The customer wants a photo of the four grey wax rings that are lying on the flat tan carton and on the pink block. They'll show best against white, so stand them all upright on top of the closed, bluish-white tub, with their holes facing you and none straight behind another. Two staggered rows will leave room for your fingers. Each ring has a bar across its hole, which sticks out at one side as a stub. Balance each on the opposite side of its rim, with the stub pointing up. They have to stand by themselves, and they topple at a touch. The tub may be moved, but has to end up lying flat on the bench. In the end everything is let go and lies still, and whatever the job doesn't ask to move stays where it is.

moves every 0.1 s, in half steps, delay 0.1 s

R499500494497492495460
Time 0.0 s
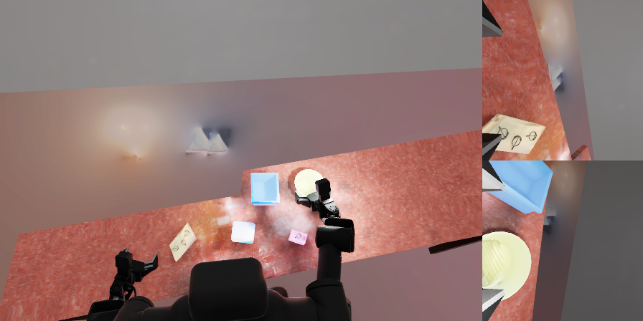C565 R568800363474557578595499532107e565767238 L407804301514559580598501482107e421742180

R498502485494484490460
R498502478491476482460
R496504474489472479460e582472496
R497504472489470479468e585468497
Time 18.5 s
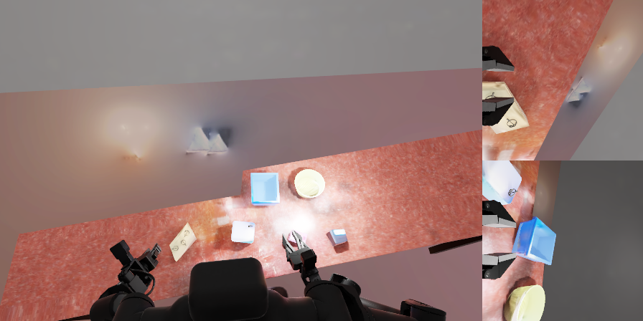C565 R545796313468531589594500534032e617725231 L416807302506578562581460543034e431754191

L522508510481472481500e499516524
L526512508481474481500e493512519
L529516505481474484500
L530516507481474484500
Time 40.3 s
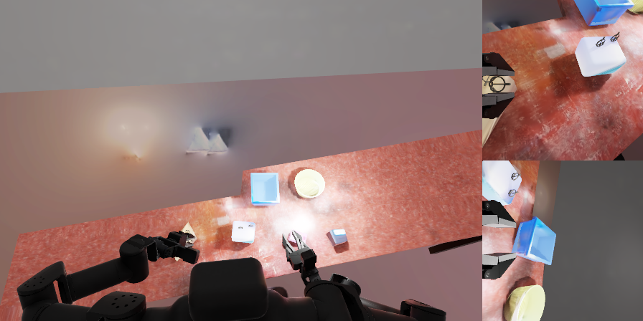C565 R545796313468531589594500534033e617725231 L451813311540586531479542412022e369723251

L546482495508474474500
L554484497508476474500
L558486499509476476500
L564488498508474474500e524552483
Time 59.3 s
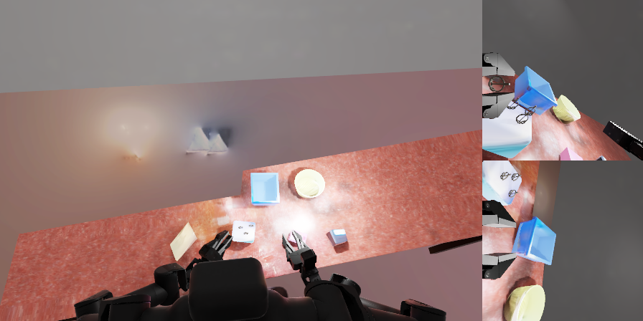C565 R545796313468531589594500534033e617725231 L488808316560508580557565450022e393755239

L519512500493472474500
L516514499493472474500
L516514499492474472500
L513514502493474474500
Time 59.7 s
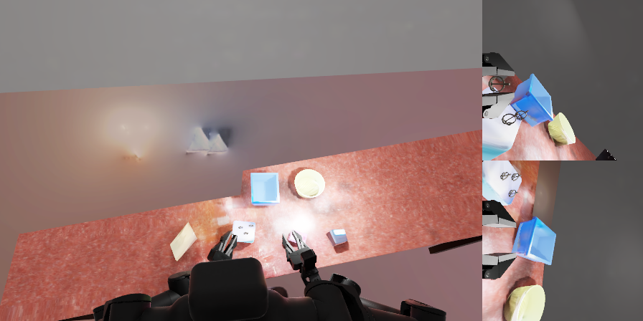C565 R545796313468531589594500534033e617725231 L492809316544502590578549461022e405762235

L511512503493472474500
L508512502493472474500
L507512503495474473500
L505514504493474474500
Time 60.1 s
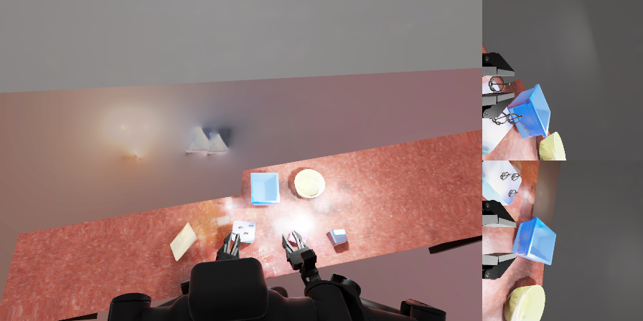C565 R545796313468531589594500534033e617725231 L494811317525498597592530477022e417767233

L502514503493472474500
L504512502492472472500
L502514503493472474500
L500512504495478477500
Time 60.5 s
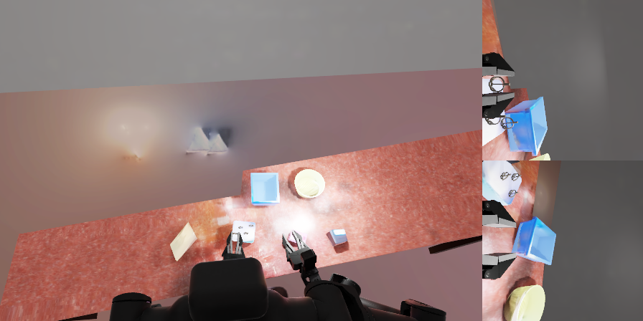C565 R545796313468531589594500534033e617725231 L494813318507500600599512493022e429769232

L500514504494482483500
L498508501497490492500
hold
hold
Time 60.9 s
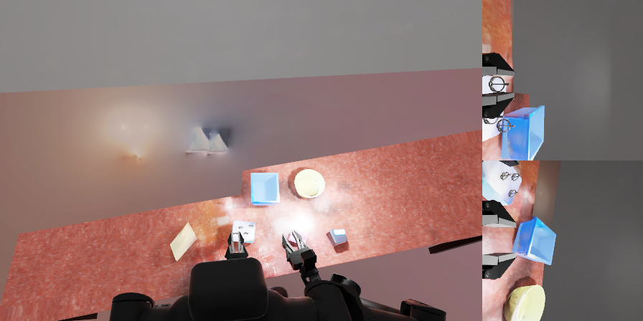C565 R545796313468531589594500534033e617725231 L494815318495503600600499505022e438770233

hold
hold
L499504503
L499506503
L500506500
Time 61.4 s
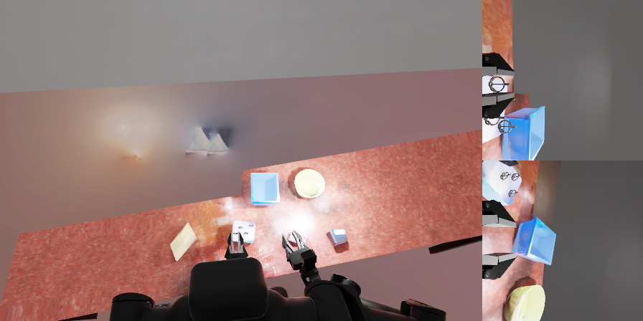C565 R545796313468531589594500534033e617725231 L494816318495502600600500505022e438770233

L500504500
L500504500e496500517
L500504500e497500521
L504504500
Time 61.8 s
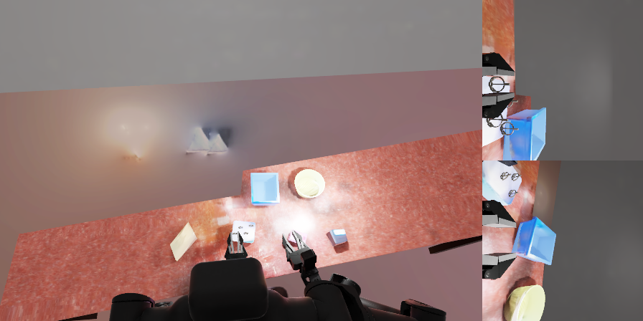C565 R545796313468531589594500534033e617725231 L494817318494503600600499506022e439770235

L503506498
L502506499
L500500500
hold
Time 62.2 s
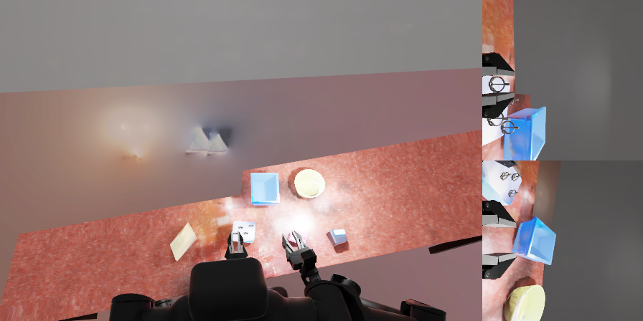C565 R545796313468531589594500534033e617725231 L494817319494502600600499506022e439770236

hold
hold
hold
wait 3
L500500500502500499514
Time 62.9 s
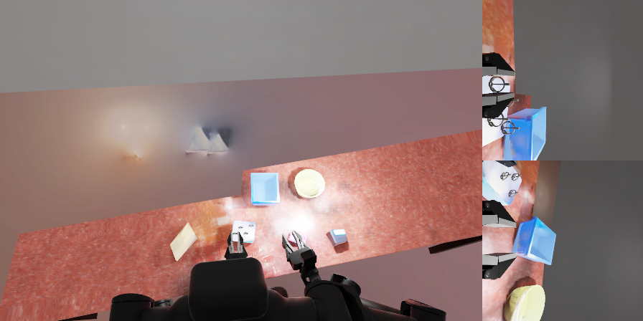C565 R545796313468531589594500534033e617725231 L494817319495502600600500505022e439770236

L500500500502500499510
L501500502500500500506
hold
hold
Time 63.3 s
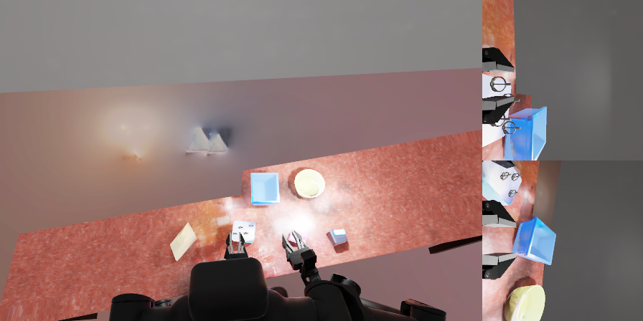C565 R545796313468531589594500534033e617725231 L494817318495502600600499505032e439770236

hold
L500494493
L500490486
L503480470
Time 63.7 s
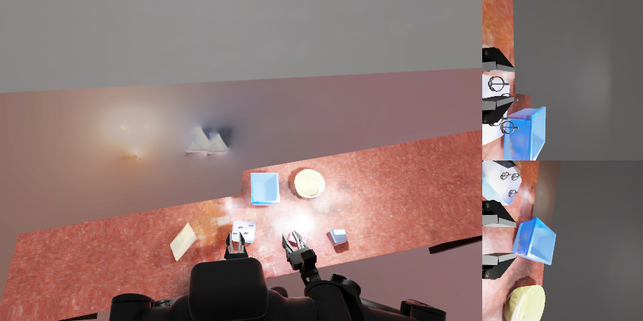C565 R545796313468531589594500534033e617725231 L494816318495502600600499505032e438770235

L503470463
L503472448489500497500
L503482444480500498500
L504486450482500497500
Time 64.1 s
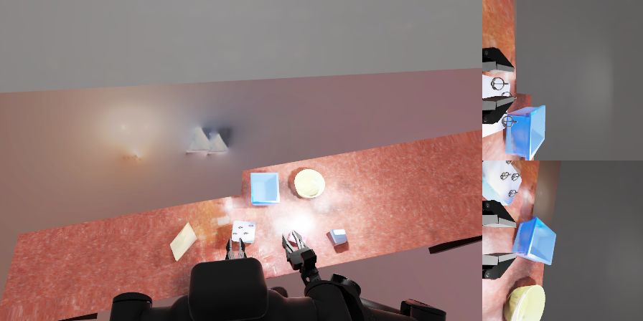C565 R545796313468531589594500534033e617725231 L494812310494507600600500506032e431769229

L502484461483500496500
L502486468485500498500
L502488473486500500500
L502490477487500498500
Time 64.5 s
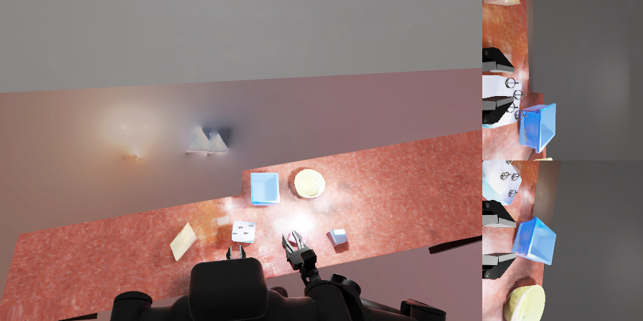C565 R545796313468531589594500534033e617725231 L495809303495518598600500506032e426767222

L501492483492500498500
L501486483487500498500
L500482481483500499500
L500484488489498497500
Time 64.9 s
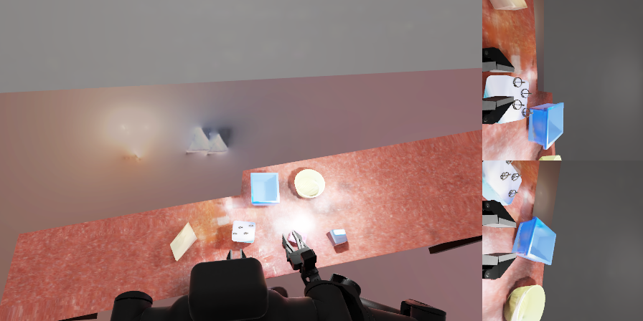C565 R545796313468531589594500534033e617725231 L495807298495529596600500505032e423766218

L498494497e502496485
Le504498488
hold
hold
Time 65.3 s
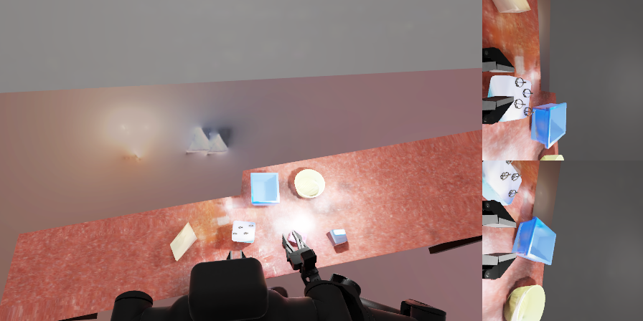C565 R545796313468531589594500534033e617725231 L495806297495532595600499506032e422765216

hold
hold
hold
hold
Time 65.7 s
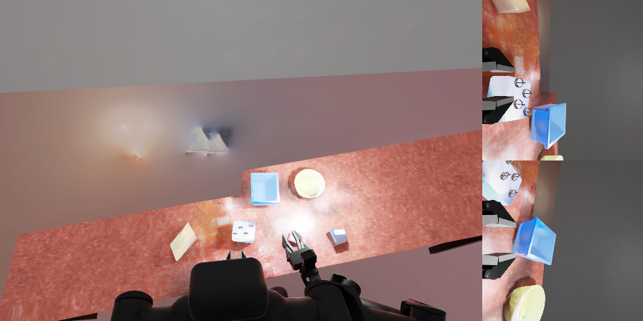C565 R545796313468531589594500534033e617725231 L495806297495532595600499506032e422765215

hold
hold
hold
hold
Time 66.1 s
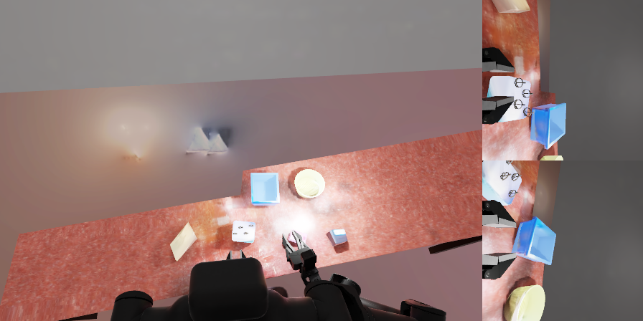C565 R545796313468531589594500534033e617725231 L495806297495532595600499506032e422765215

hold
hold
hold
hold
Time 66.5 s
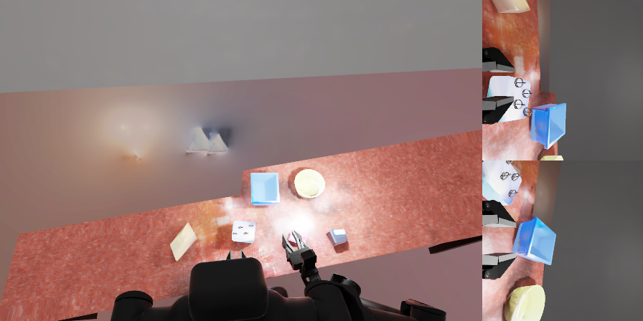C565 R545796313468531589594500534033e617725231 L495806298495532595600499506032e422765215

done
